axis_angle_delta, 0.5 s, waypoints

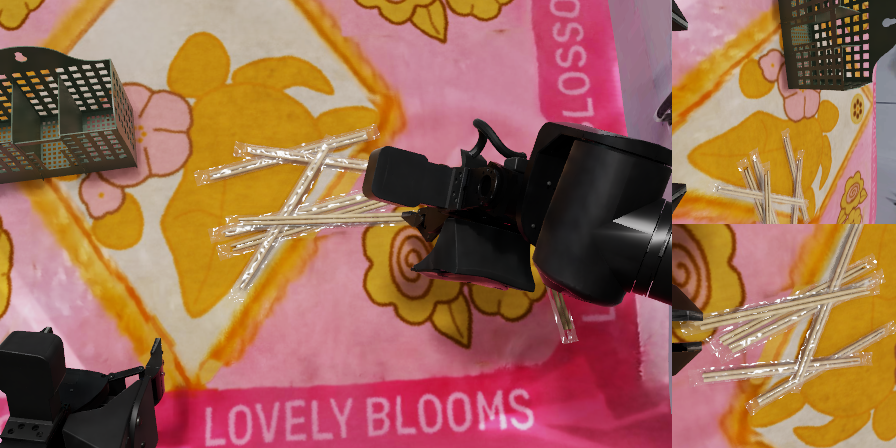R 491 -102 64, 28 36 -89, 95 -23 21, 15. L 354 229 93, 78 -13 -61, -13 -99 3, 105. Camera 206 -1 952, 29 -1 -96, -3 -100 0

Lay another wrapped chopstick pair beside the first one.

right position: 0.2 3.9 -0.2; rotation: 0.17 -0.18 0.97 18.2; gripper: 1.9
